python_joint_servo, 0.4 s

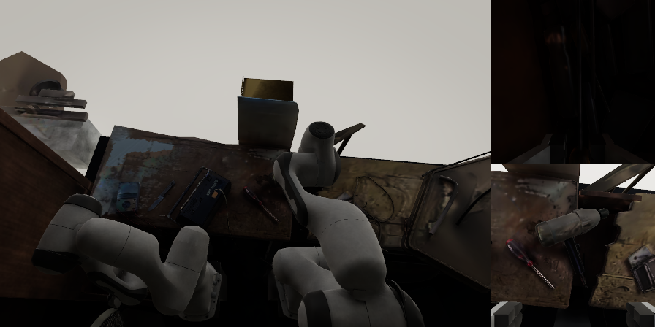R joints -1 -39 0 -160 0 121 45, 326 -206 312, 0 -1 -100, -2 -100 1, 78. L joints 73 54 6 -148 -19 201 65, -17 527 -119, -21 2 -98, 94 -27 -21, 16. Camera -110 12 1247, 45 -1 -89, -1 -100 0
right.servo_j([-0.014, -0.680, 0.001, -2.788, -0.003, 2.109, 0.785])
right.gripper.move(0.078)
left.servo_j([1.269, 0.950, 0.109, -2.582, -0.339, 3.516, 1.135])
left.gripper.move(0.016)

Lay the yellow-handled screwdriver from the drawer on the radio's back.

left.servo_j([1.290, 0.996, 0.102, -2.549, -0.328, 3.532, 1.135])
left.gripper.move(0.017)
